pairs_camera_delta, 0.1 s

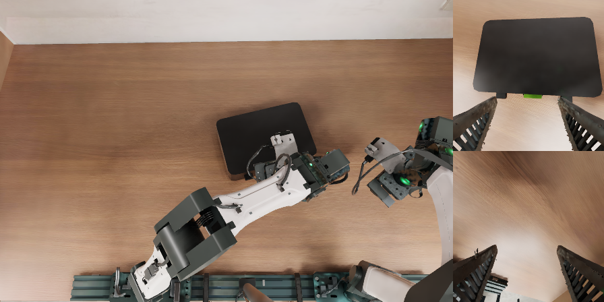R 404 69 785, 8 18 98, 75 -66 6, 94. L 128 38 825, -18 -19 97, 96 -23 13, 93. Camera 886, -2 -35 -93

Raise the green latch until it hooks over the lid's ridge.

R: position x=+0 y=+0 z=+0 rotation rx=+0.1 ry=+0.0 rz=+0.0 grip=+1 | L: position x=+15 y=+20 z=-16 rotation rx=-3.6 ry=+4.4 rz=+0.1 grip=+1
